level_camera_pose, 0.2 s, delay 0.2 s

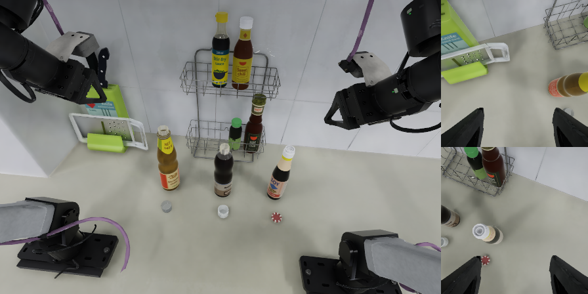R 251 243 353, -18 80 57, 95 0 31, 54. L -267 242 405, 23 79 56, 93 0 -38, 56. Camera 548, 2 69 73, 100 -4 0
R563561338482580557595500531054 L433561351523579556593500462056

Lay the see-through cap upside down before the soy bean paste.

done
